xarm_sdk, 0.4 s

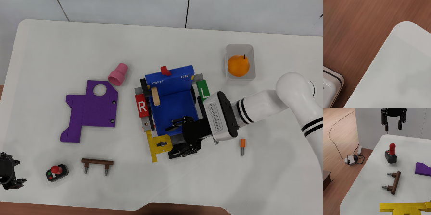R 318 -13 135, -19 73 -66, 97 25 0, 57. L 231 391 111, 5 -7 -100, 88 48 0, 47. Camera 160 18 920, 30 1 -95, 2 -100 0
right.set_servo_cartesian([318.2, -13.0, 134.9, -180.0, -48.7, 104.5])
right.set_gripper_position(795)
left.set_servo_cartesian([231.5, 390.9, 111.0, 179.8, 5.0, 118.3])
left.set_gripper_position(655)

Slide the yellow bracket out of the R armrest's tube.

right.set_servo_cartesian([311.2, 11.7, 116.1, -179.9, -49.4, 104.7])
right.set_gripper_position(812)
left.set_servo_cartesian([231.5, 390.9, 111.0, 179.8, 5.1, 118.3])
left.set_gripper_position(664)
